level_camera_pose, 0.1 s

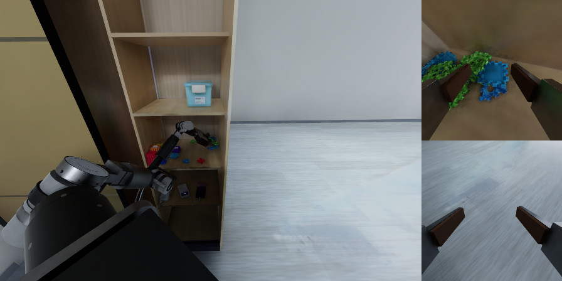R 779 794 118, 49 66 56, 76 0 -66, 74. L 6 534 938, 69 62 37, 37 14 -92, 55. Base. Head 40 29. Camera 584, 0 48 88, 100 1 0
R695699280549566556576500434074 L501633484569562537537514408055 B500500500 E500500

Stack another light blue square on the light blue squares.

L502635485569562537537514408056
